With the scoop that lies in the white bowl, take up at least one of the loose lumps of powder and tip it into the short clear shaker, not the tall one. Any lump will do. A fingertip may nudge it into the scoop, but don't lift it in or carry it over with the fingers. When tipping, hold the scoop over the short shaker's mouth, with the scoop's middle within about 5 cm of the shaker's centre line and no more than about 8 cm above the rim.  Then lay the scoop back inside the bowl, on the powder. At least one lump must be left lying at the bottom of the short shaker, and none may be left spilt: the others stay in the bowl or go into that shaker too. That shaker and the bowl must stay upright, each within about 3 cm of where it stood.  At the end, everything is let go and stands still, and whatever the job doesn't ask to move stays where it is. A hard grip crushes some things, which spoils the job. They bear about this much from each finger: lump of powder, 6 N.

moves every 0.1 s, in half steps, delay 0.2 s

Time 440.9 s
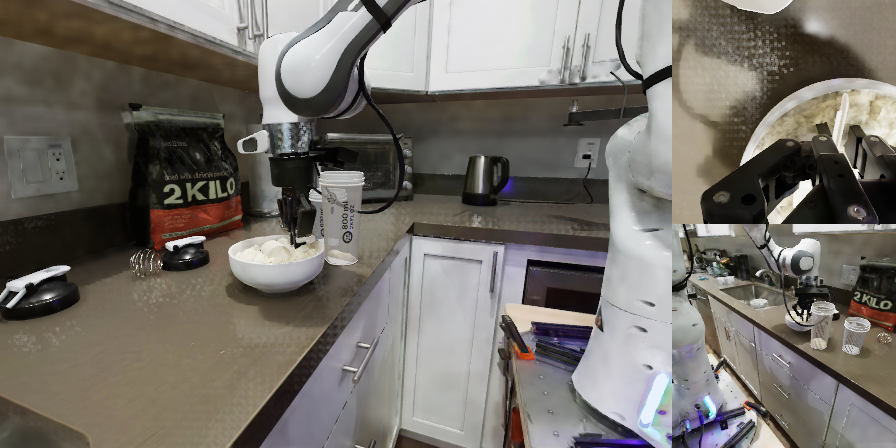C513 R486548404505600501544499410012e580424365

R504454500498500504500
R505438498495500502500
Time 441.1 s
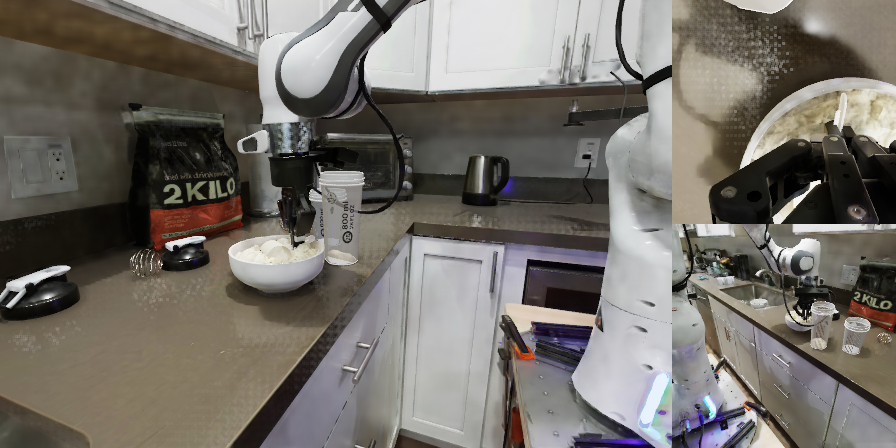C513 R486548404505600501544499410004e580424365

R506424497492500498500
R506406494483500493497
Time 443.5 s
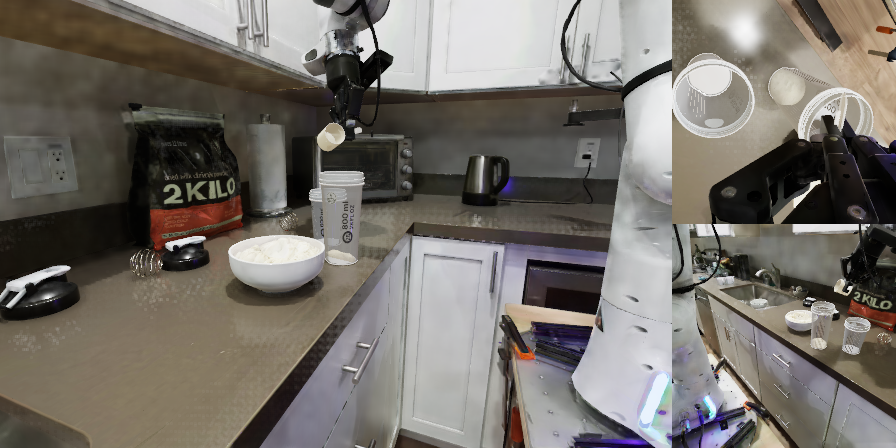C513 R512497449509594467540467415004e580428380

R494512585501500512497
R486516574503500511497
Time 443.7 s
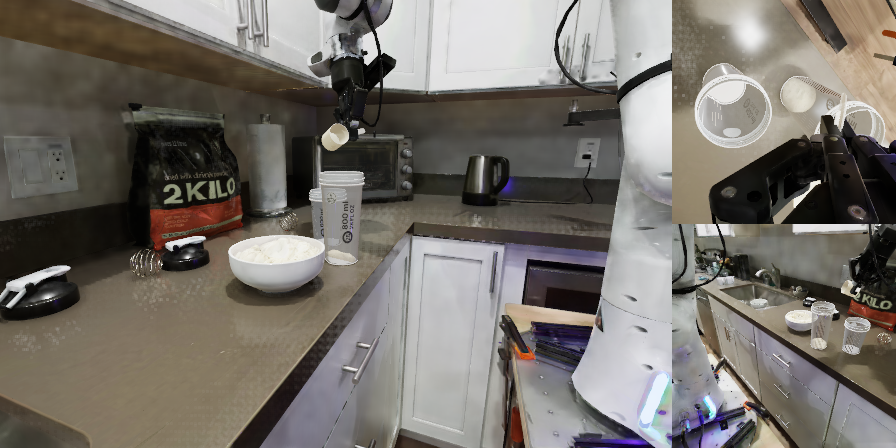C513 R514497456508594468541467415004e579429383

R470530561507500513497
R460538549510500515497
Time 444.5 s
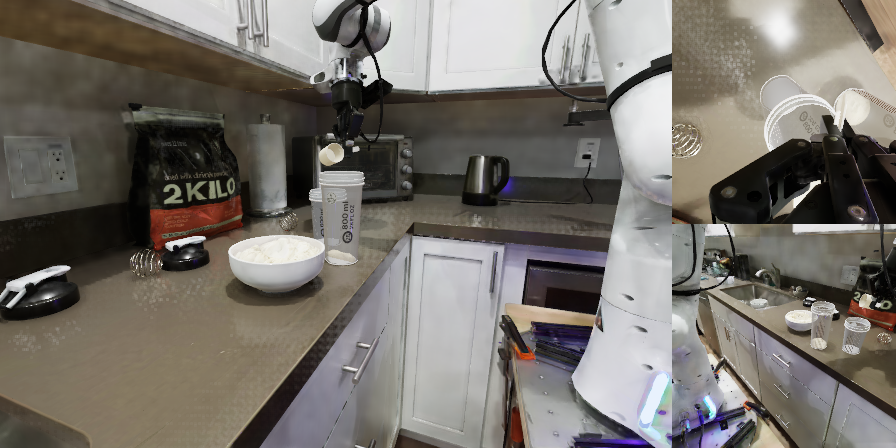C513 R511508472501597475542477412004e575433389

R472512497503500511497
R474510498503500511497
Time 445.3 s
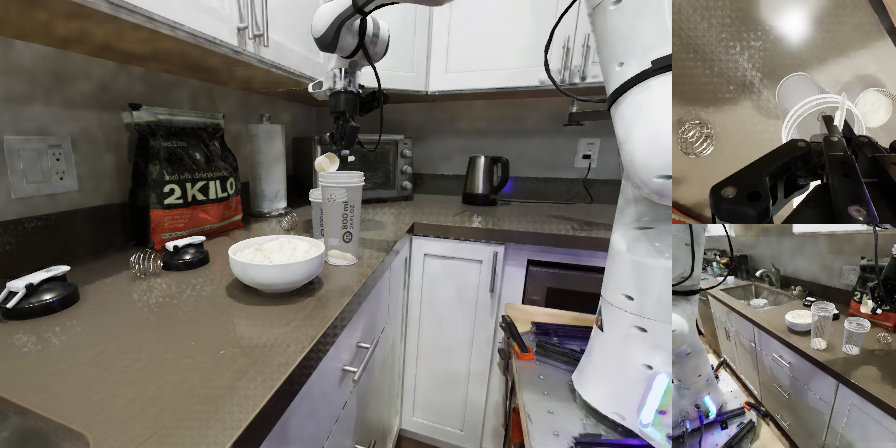C513 R508513474498598478543481412004e575433389

R484492492499500506497
R484492492499500506497
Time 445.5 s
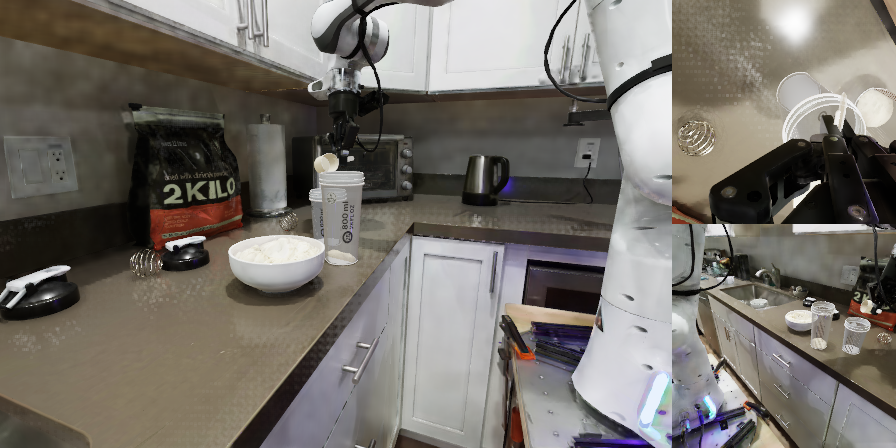C513 R508513474498598479543482412004e575433389

R485492490499500506497
R484492492499500506497
R484492492499500506497
R484492492499500506497
R484492492499500506497
R484492492499500506497
R486492493
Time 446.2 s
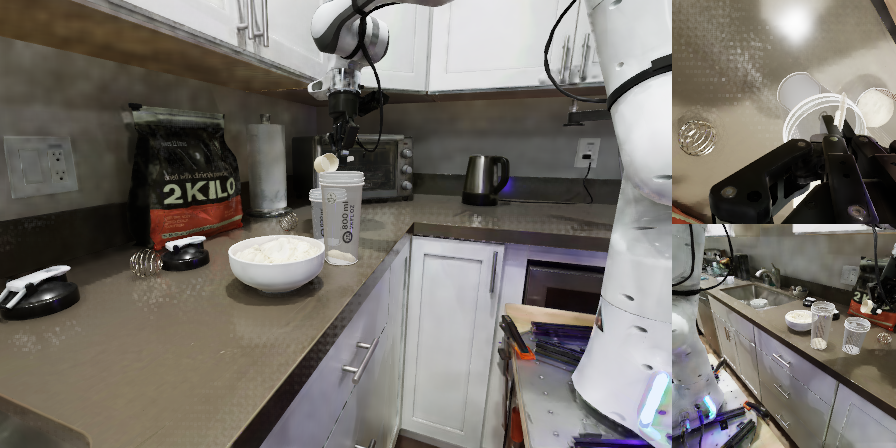C513 R508513474498598479543482412004e575433389

R490492493
R496494495
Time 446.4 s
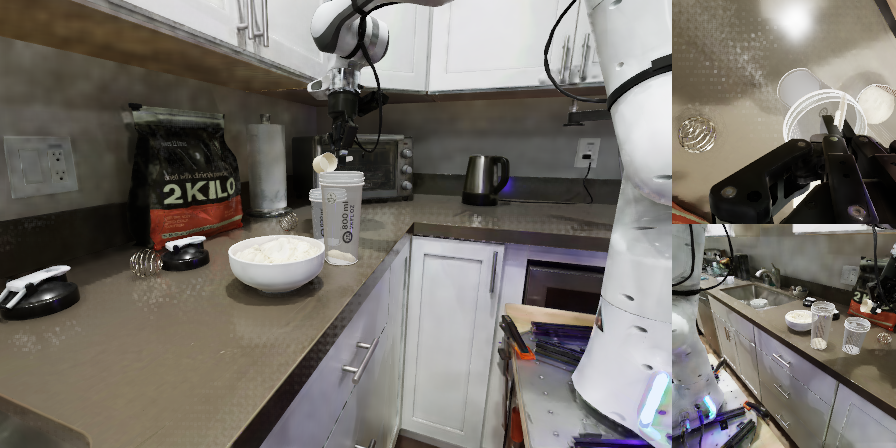C513 R507513473496598478543482412004e575433389

R500494496
R502494496
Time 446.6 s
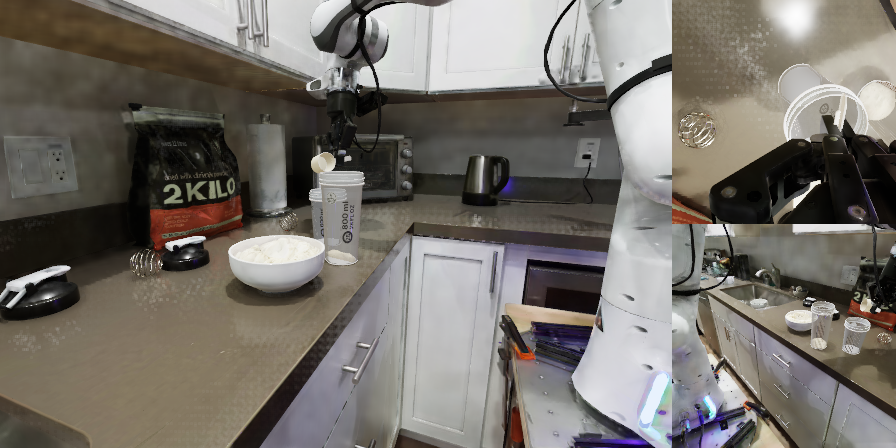C513 R506513473496597478543482412004e575433388

R502494496
R502494496
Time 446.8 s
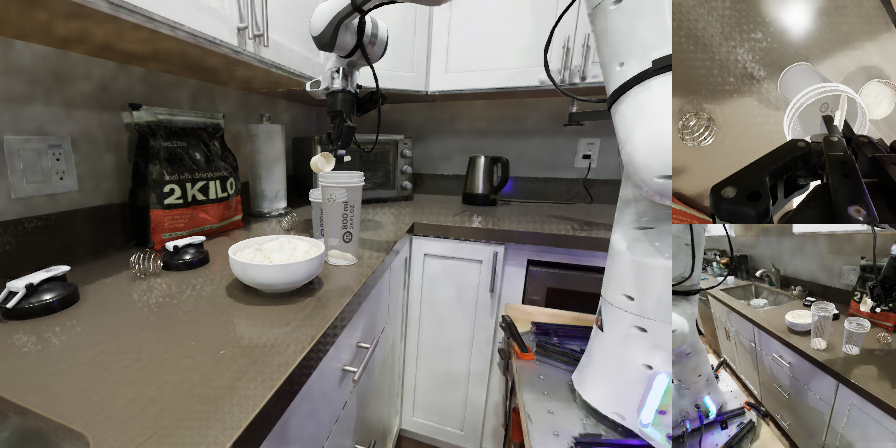C513 R505513473496597478543482412004e575433388

R502494496
R502496496
R504498497
hold
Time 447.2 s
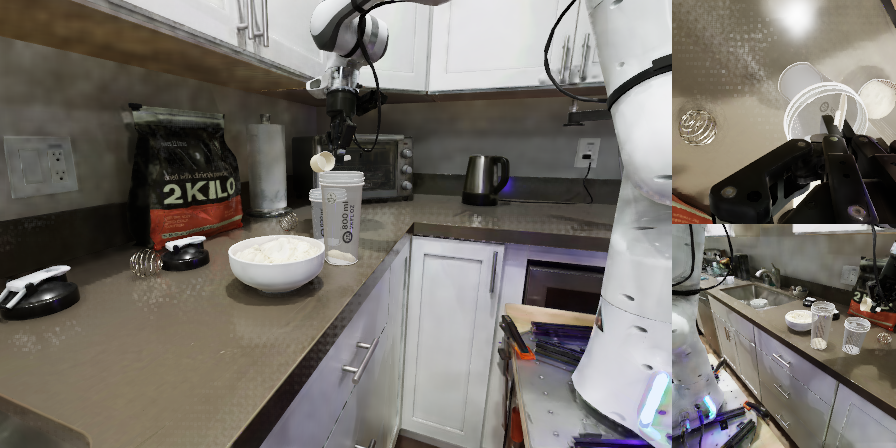C513 R505512473495598478543483412004e575433388

R504502497
R504502497
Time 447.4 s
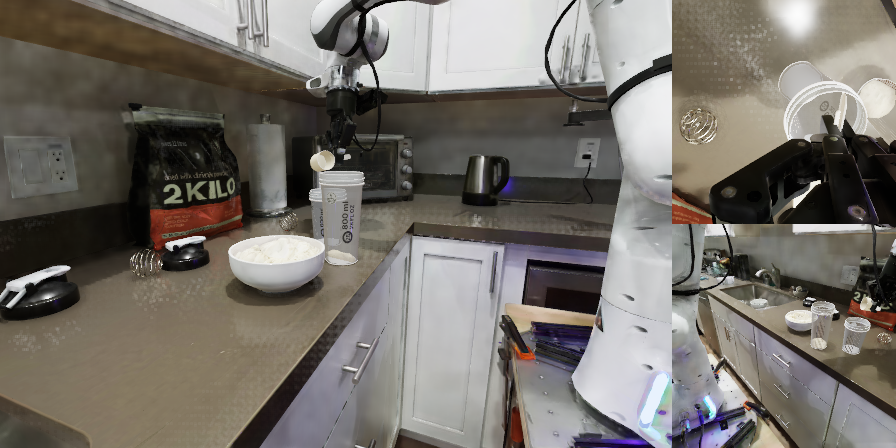C513 R505512473495598479543483412004e575433388

R504502497
hold
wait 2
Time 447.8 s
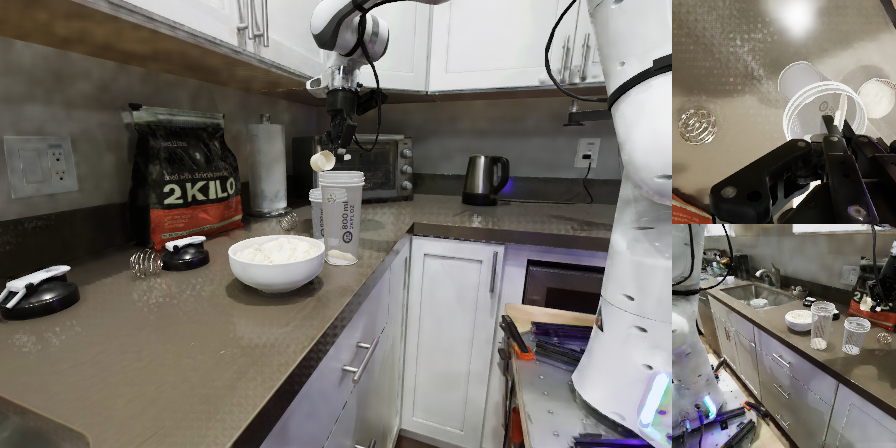C513 R506512473495598478543483412004e575433388

hold
hold
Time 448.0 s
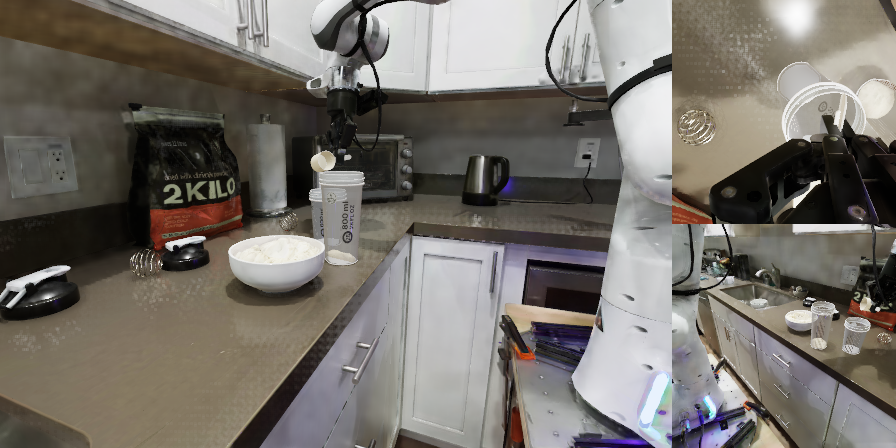C513 R506512472495597478543482412004e575433388

hold
R499502502512500507497
R499504502523500512497
R502506496533500515497
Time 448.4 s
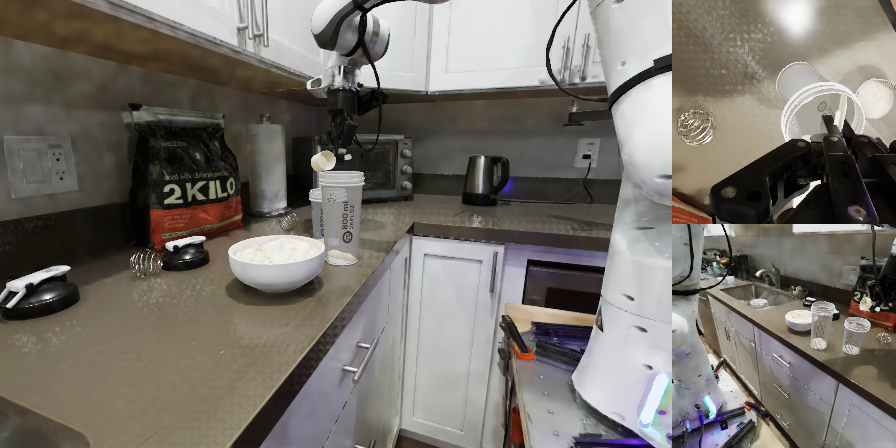C513 R506512473495598479543483412004e576433388

R508504489539498516497
R514504482541498517497
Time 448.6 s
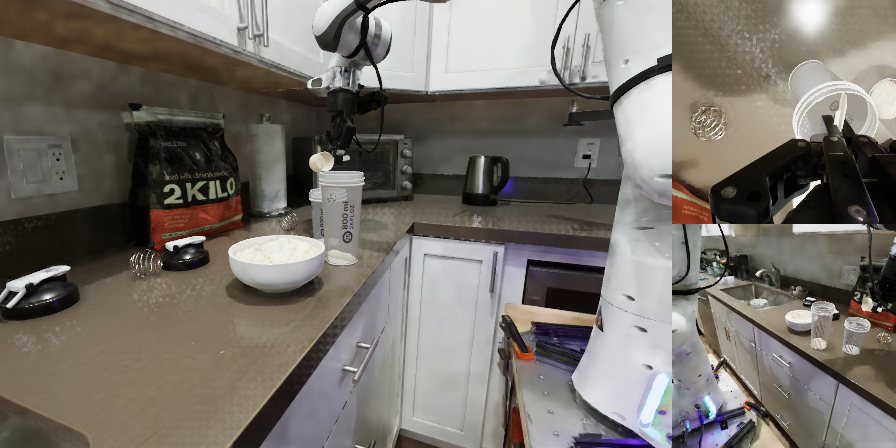C513 R504513474491598485543490410004e577431386

R516504479543498518497
R519504476543498518497
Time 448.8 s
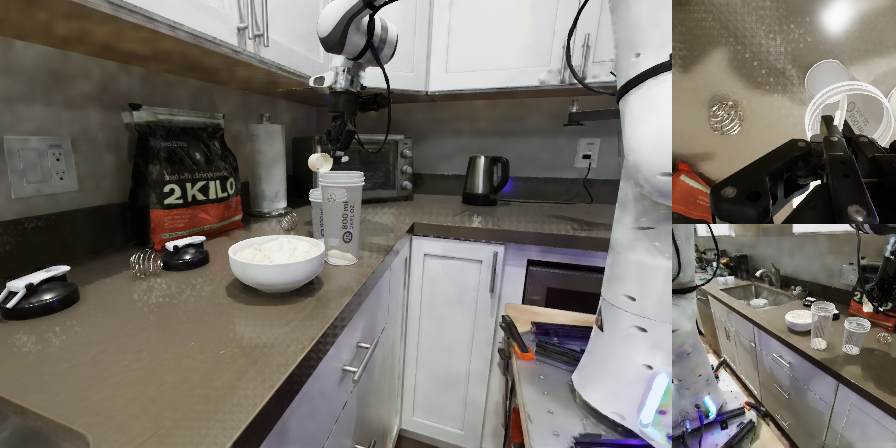C513 R504513475486599495544501410004e581428381

R520506475543500518497
R519506474543500518497
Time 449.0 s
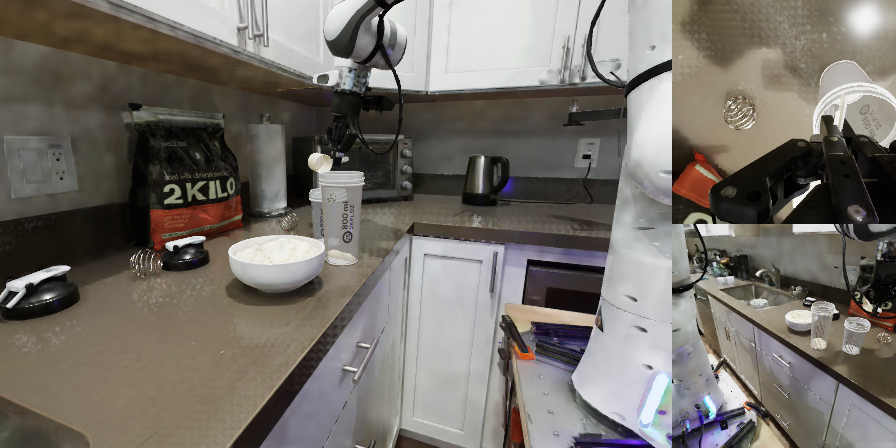C513 R504513475480598505544513411004e586425376

R519504474542502520497
R516504474542502520497
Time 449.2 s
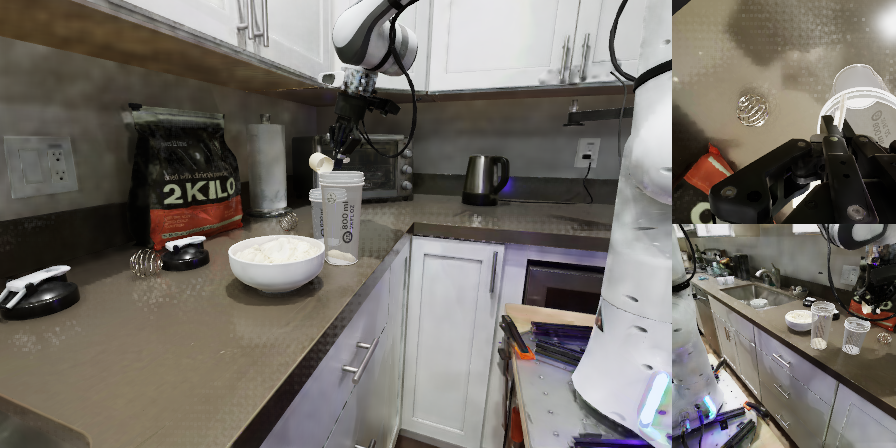C513 R504514475475596516544526414004e591423372

R516502474542504520497
R513500475542504520497
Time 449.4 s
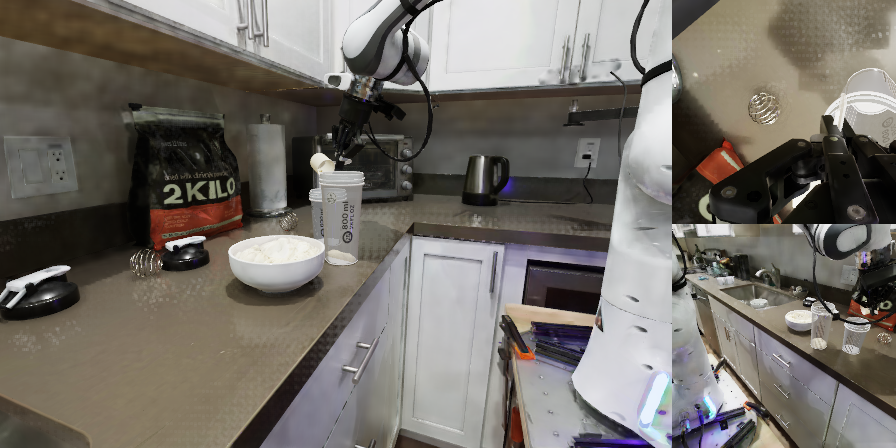C513 R505514474470592527542538417004e595421368

R512498477541504522497
R512498481539502521497
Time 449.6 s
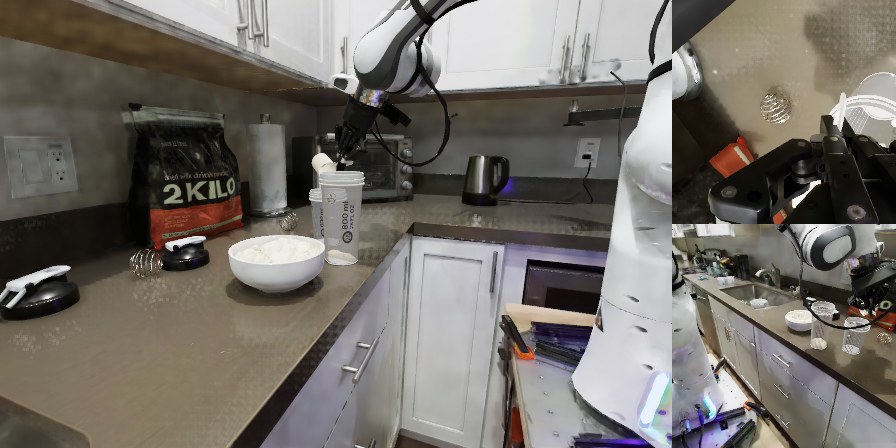C513 R506515473466586537540549422004e598421366

R513496489534504518497
R512498490522504514497
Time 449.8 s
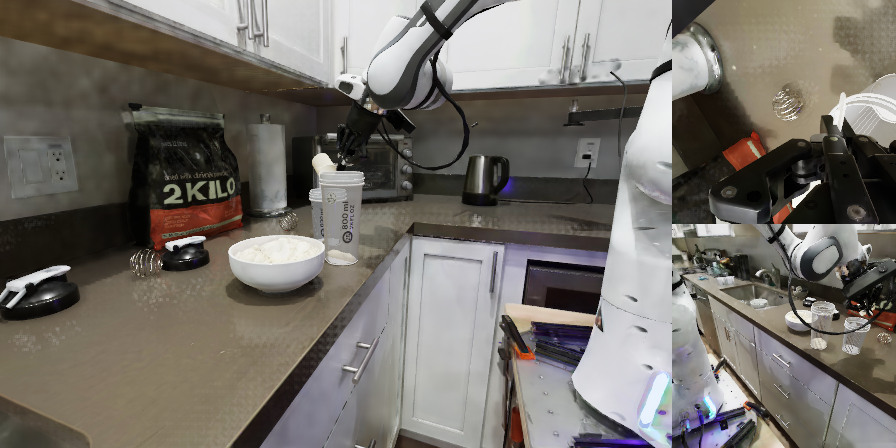C513 R506515471461580547537560429004e600420363

R510498498511504508497
R507496504504504505497
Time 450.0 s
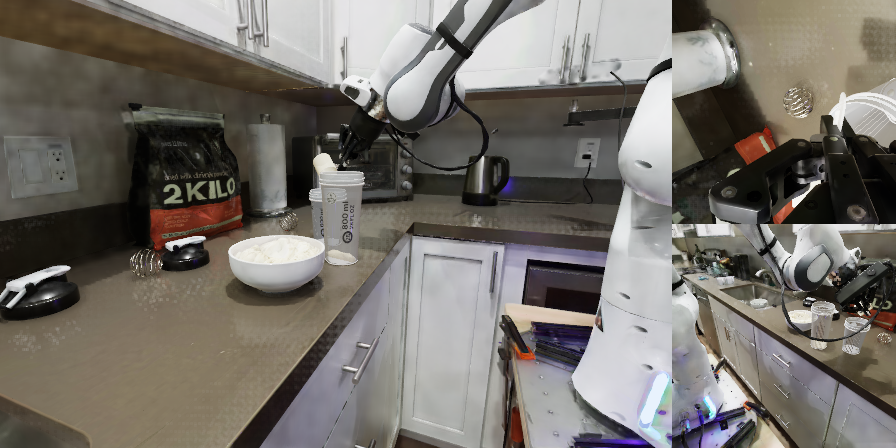C513 R506515469457573553534568435004e600420362

R502492508
R500490509
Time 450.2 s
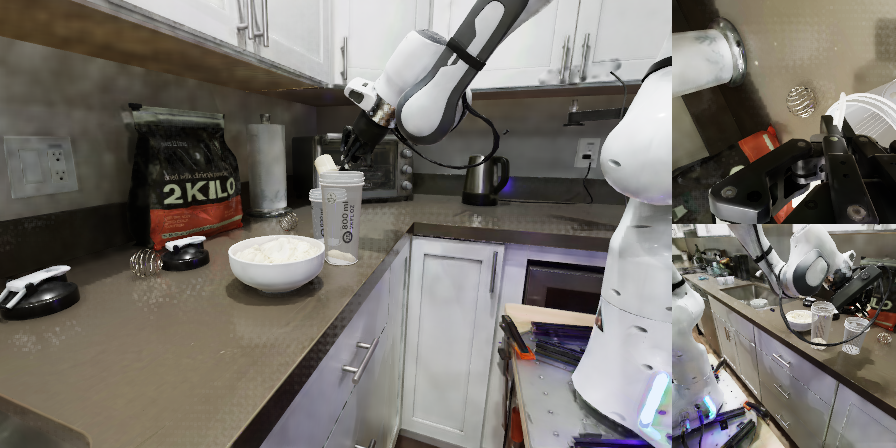C513 R507516468456571555533570437004e599420361

R500492509
R500492509
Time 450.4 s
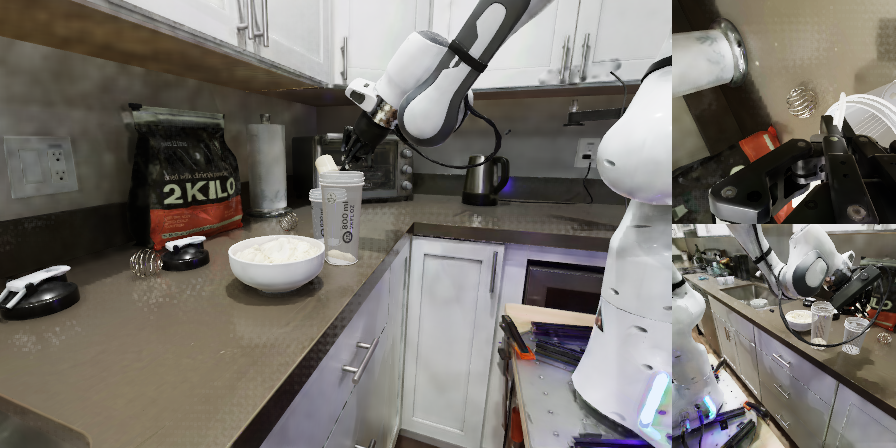C513 R507516468456570556533571437004e599420361

R500494509
R502494510
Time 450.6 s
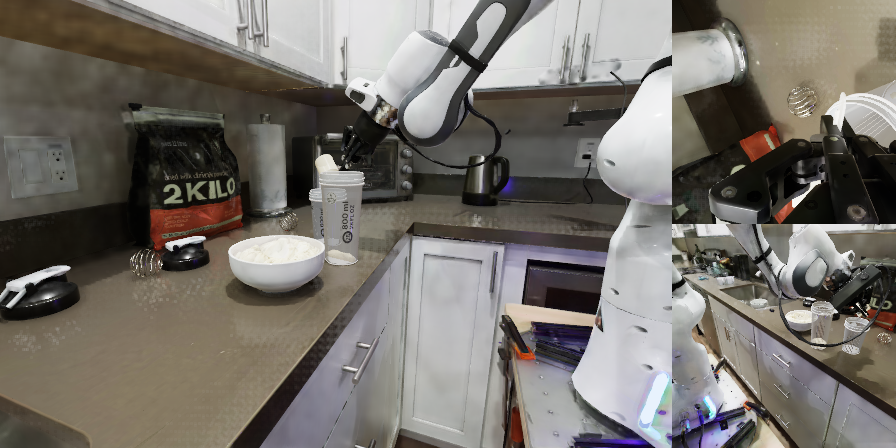C513 R507515468456570556533571437004e599420361

R502494510
R502494510
R502494510
R502494510
R502494510
R486480497493506496497
R470466484487506491497
R445444459475506482497
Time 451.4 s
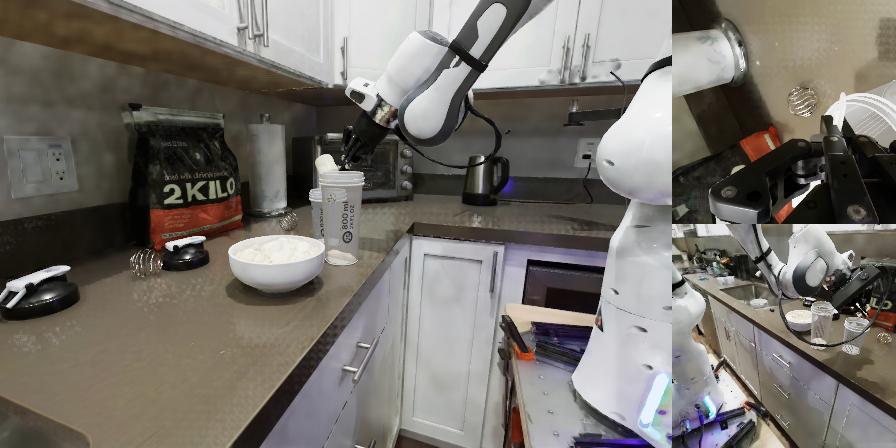C513 R507515468456570556532571437004e599420360

R425428440467506478497
R425432424467504476497
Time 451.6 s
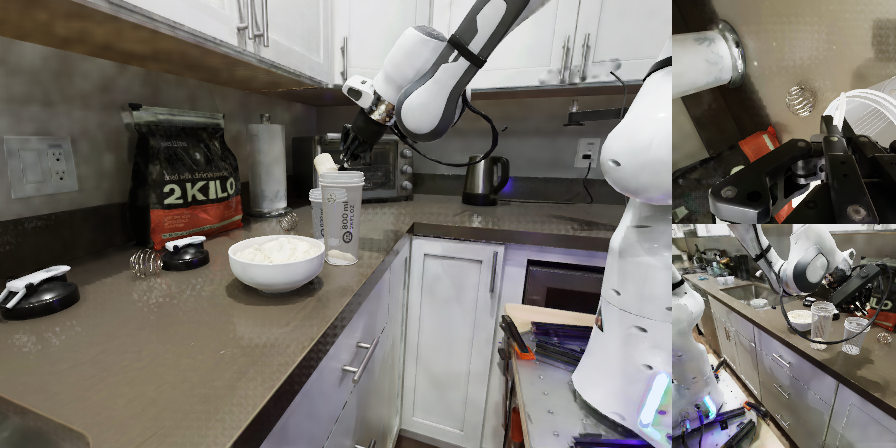C513 R506514467458573555533568434004e600420359

R433448417469502477497
R447468420471500478497
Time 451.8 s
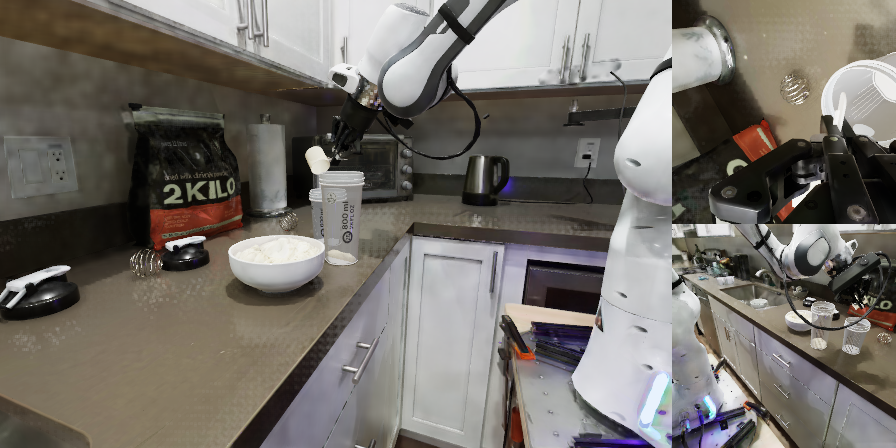C513 R500509462463579550534561429004e602420357

R455490418470502480497
R456500413470504480497
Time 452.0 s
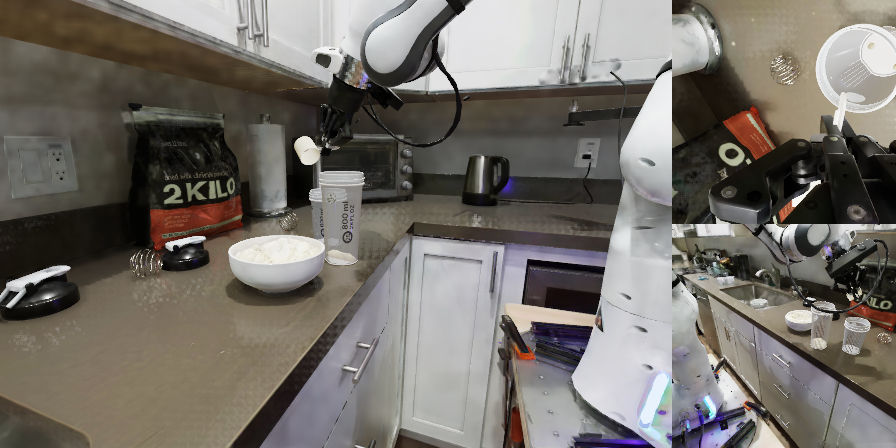C513 R496504456468583545537555425004e603420355

R456504411472504481497
R455506406472504481497
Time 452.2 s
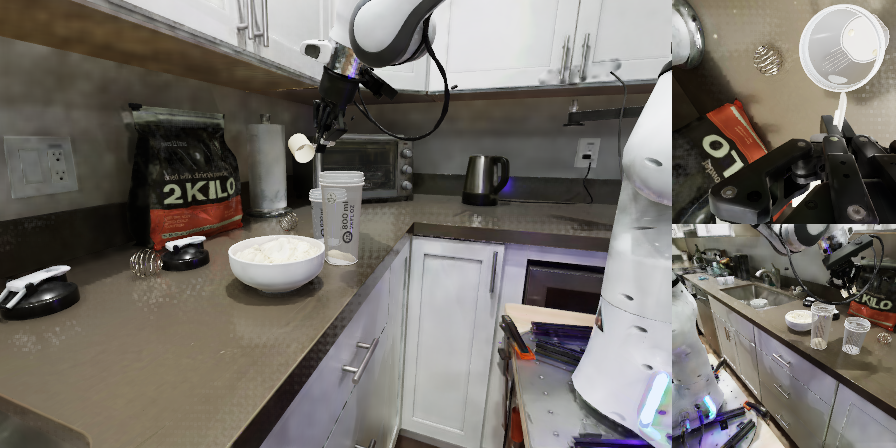C513 R494503450472587540540548422004e603420355

R453508405471502482497
R452510407471502482497
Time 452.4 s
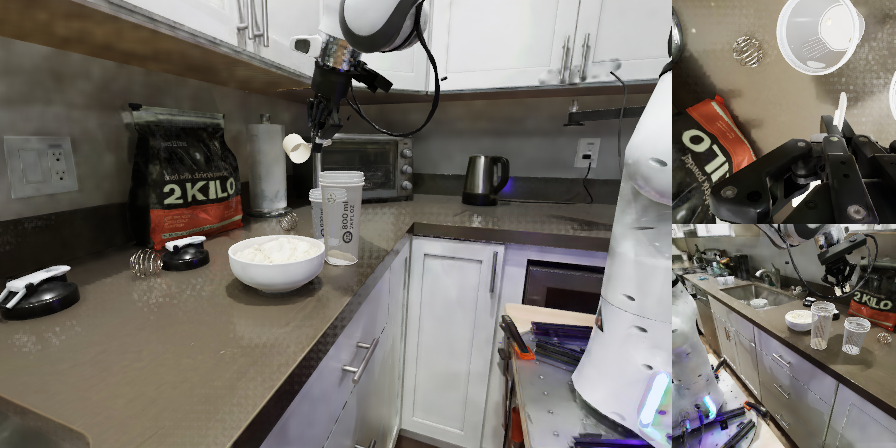C513 R492503443476591535541542419004e603420354

R456522409471502482497
R461530407472502481497
